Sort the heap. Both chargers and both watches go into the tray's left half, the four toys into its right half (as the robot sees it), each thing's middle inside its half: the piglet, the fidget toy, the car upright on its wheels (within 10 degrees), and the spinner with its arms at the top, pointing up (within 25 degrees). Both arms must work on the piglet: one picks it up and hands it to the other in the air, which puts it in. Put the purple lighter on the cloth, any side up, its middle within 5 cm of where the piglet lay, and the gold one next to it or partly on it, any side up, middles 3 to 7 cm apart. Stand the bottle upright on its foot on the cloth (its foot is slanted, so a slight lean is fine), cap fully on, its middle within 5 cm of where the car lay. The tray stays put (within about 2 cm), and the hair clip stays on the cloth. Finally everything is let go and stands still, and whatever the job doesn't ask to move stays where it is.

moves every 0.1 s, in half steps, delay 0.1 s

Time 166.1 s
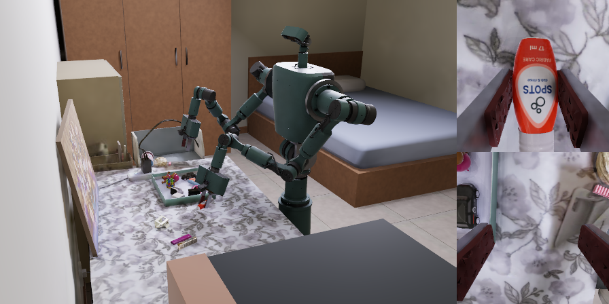C520 R447689775476596489460501592057e496670824 L476712666472595486431490571027e563669655

L560452569566466465490e483474522
L553442569561472469490e486476520
L540442558549480478490e491482518
L525460535529490485490e494488511
L510484512511498493490e496494505
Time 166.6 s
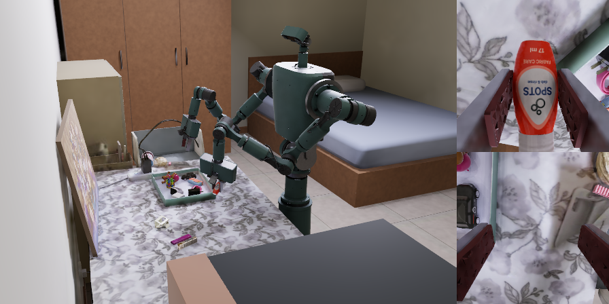C520 R447689775476596489460501592057e496670824 L489701681496595532411482542027e559664660

L501498503
hold
hold
hold
L506504507505498498490e506504502
L519518524521492491490e515510506
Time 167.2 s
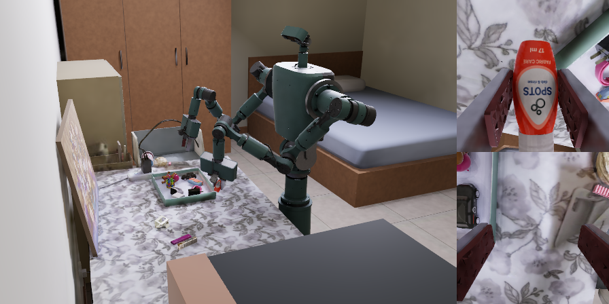C520 R447689775476596489460501592057e496670824 L490699682498594535411482541027e559663661

L534532547541484481490e527518508
L544538561557478474490e536522511
L545530563562472470490e542524513
L540518560562468470490e544522514
L530508545557466472490e543518516
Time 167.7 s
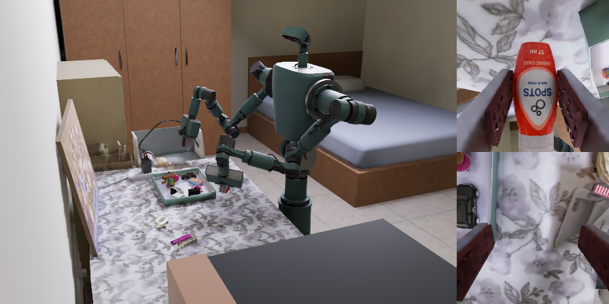C520 R447689775476596489460501592057e496670824 L499706696504569572402488516027e566667663

L519502528546472479490e536514513
L509500516528482487490e521508508
L504500506510492495490e509504503
hold
hold
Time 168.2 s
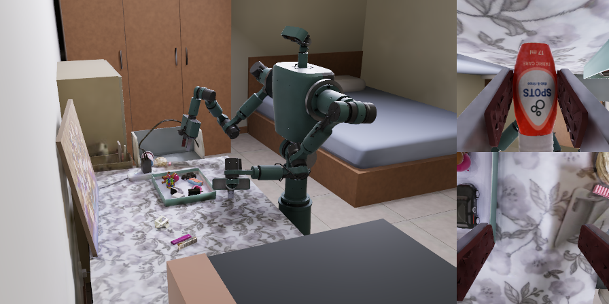C520 R447689775476596489460501592057e496670824 L503707701497546589400500497027e573670665

hold
hold
L500506500
L500512500
L502512501
L502510501
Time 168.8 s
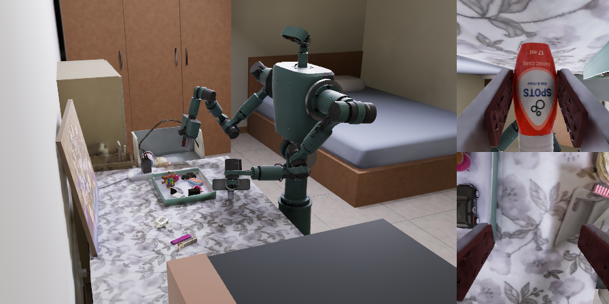C520 R447689775476596489460501592057e496670824 L503708701497546589400499497027e573671665

L500510500
L500510500
L500508500
L500508500
L500508500
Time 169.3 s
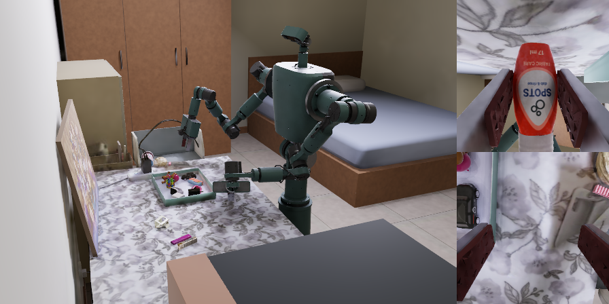C520 R447689775476596489460501592057e496670824 L503710702497546589400500497027e573671665

L500508500
L500508500
L500508500
L500508500
L500508500
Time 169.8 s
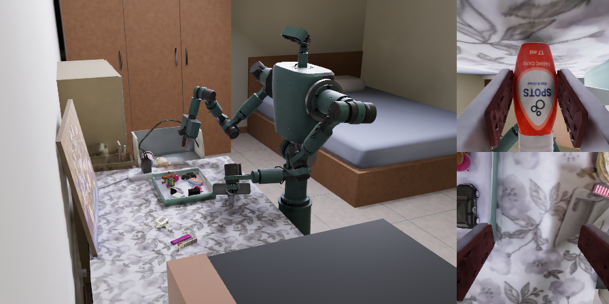C520 R447689775476596489460501592057e496670824 L503713702497546589400500497027e574672664

L500508500
L500506500
hold
hold
hold
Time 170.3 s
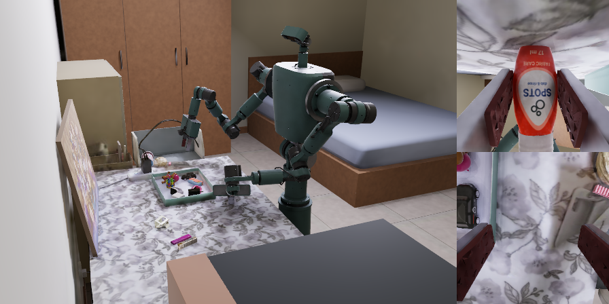C520 R447689775476596489460501592057e496670824 L503714702497546589400500497026e574672663

hold
L500500500500500500525
L500502500500500500525
L500500500500500500515
hold
hold
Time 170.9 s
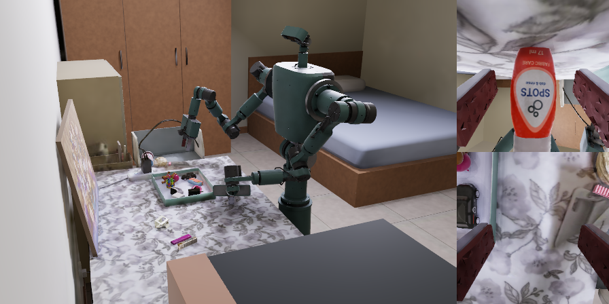C520 R447689775476596489460501592057e496670824 L503714702497546589400500497051e574672663

hold
L500490494
L500480487
L501476485
L501476485
L501476485
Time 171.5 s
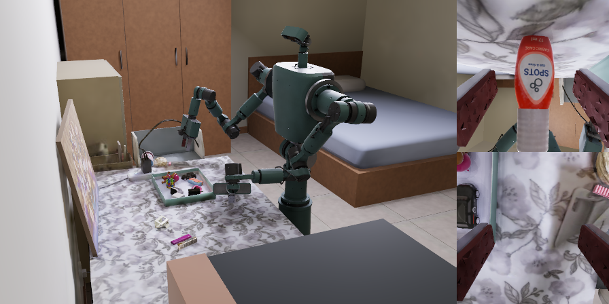C520 R447689775476596489460501592057e496670824 L504711699497546589400500497051e573672663

L499476485
L499476487
L500476487
L501476485
L499476485
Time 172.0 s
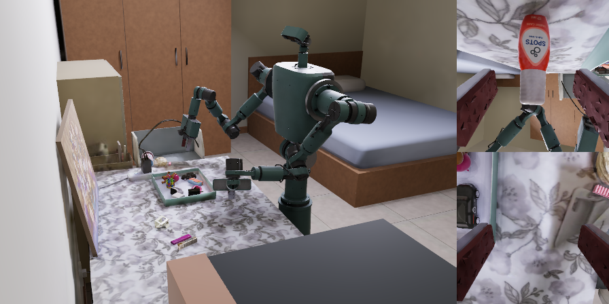C520 R447689775476596489460501592057e496670824 L504705695497546589400500497051e572671663

L499486491
L501496498
hold
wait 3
L500488500
L500476500
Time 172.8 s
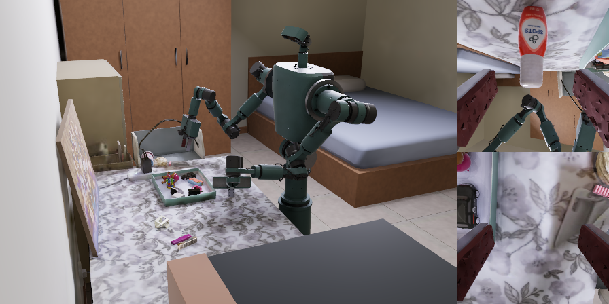C520 R447689775476596489460501592057e496670824 L504702694497546589400500497051e571670663

L500478500
L500478500
L500474500
L500478500
L498490499
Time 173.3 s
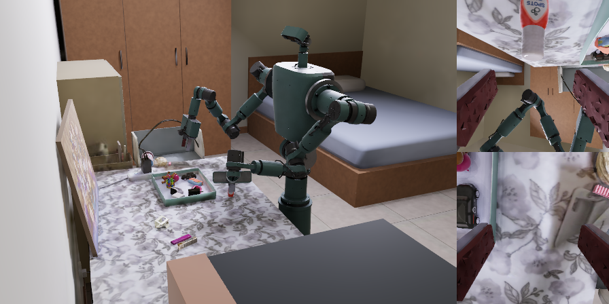C520 R447689775476596489460501592057e496670824 L504695694497546589400500497051e570669665

hold
hold
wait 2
L480500463494488500500e493500491
L434494362477456500500e476498468
L395472242461420501500e456492439
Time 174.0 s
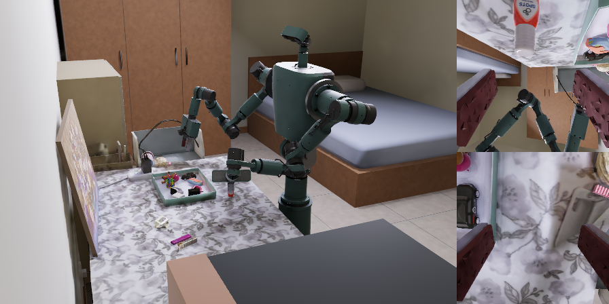C520 R447689775476596489460501592057e496670824 L500694686490550586401500488051e568668663

L401432156458392504500e442482421
L448446284475432504500e465486451
L483430293481432506500e466482453
L505406244482412508500e461476445
L517416299488432510500e466478453
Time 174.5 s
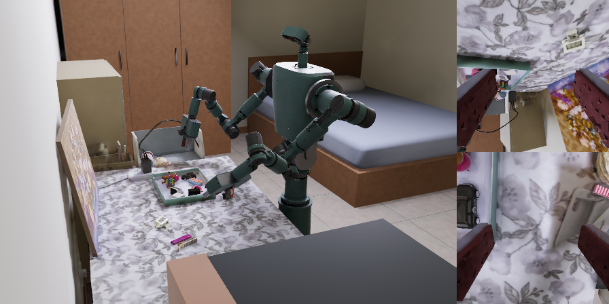C520 R447689775476596489460501592057e496670824 L485679618437567540437486424051e558665649

L511462423496474505500e486490480
L501492485
hold
hold
hold
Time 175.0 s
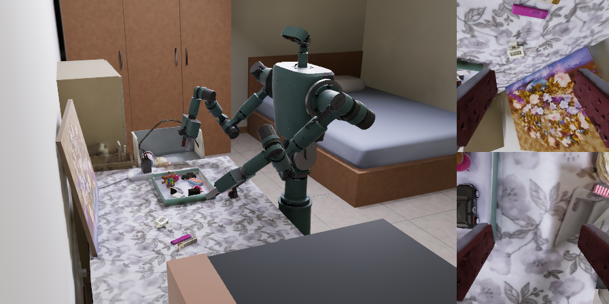C520 R447689775476596489460501592057e496670824 L486671601428566524454482413051e554662644

hold
hold
hold
hold
hold
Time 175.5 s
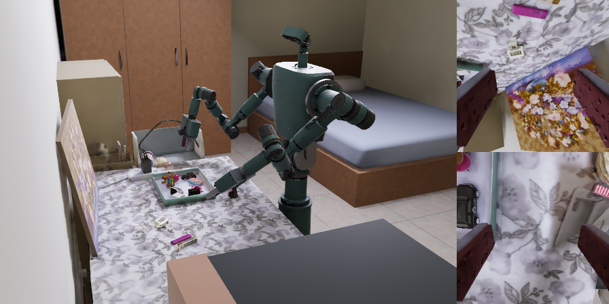C520 R447689775476596489460501592057e496670824 L486671601428566524454482413051e554662644

hold
hold
hold
hold
hold
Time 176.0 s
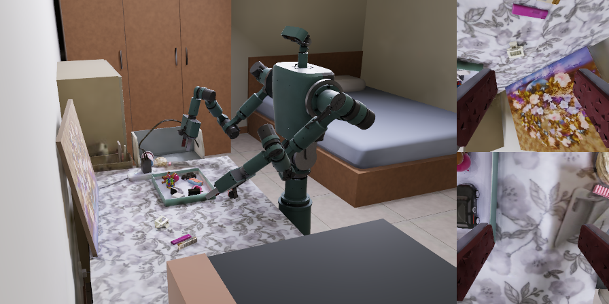C520 R447689775476596489460501592057e496670824 L486671601428566524454482413051e554662644

done
